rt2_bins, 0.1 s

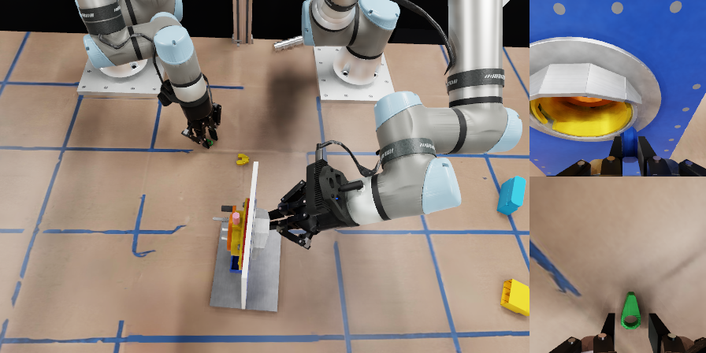R 286 -87 15, 14 18 -97, -80 60 0, 31. L 600 62 194, -6 -77 -63, -100 9 -1, 16. Camera 850 11 814, -49 6 -87, 2 100 6

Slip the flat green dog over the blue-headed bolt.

0 128 128 128 128 128 128 255 128 128 128 128 128 128 254
